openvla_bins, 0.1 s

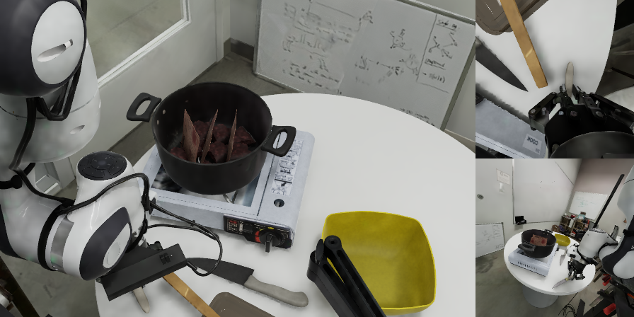R -193 234 1041, 0 67 74, -88 35 -31, 19. Camera 941, 0 -67 -74

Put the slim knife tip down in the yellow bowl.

128 128 128 128 128 128 1
